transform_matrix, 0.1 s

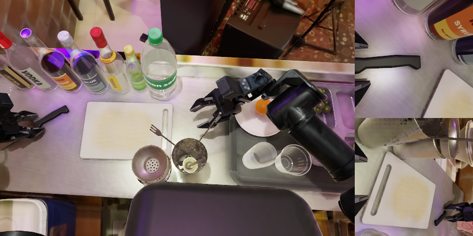R 365 -15 96, -34 74 -57, 91 42 0, 48. L 329 508 18, 35 -44 -83, -79 -62 0, 47. Camera 139 32 810, 29 2 -96, 7 -100 0
right matrix: -0.240 0.908 -0.343 0.365 0.519 0.419 0.745 -0.015 0.820 0.000 -0.572 0.096; gripper: 0.048
left matrix: 0.509 -0.788 0.346 0.329 -0.655 -0.615 -0.438 0.508 0.558 -0.004 -0.830 0.018; gripper: 0.047

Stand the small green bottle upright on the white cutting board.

left matrix: 0.512 -0.786 0.347 0.329 -0.655 -0.618 -0.435 0.509 0.557 -0.004 -0.831 0.019; gripper: 0.048
